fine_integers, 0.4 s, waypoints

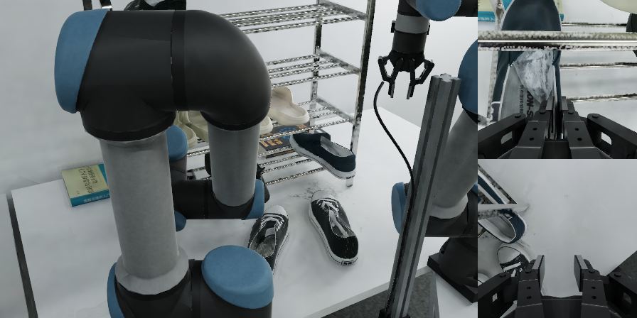R 325 -305 340, 0 -2 -100, -67 -75 1, 32. L 418 288 143, 60 -15 -78, -8 -99 13, 6. Camera -544 555 787, 79 -37 -49, -42 -91 0
32462,-30507,34019,29199,-11146,128,3179,41751,28840,14292,28368,-537,9609,589

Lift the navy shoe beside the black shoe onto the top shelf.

32458,-30502,34015,29199,-11145,147,3186,27435,23429,19401,26239,-3477,4553,21
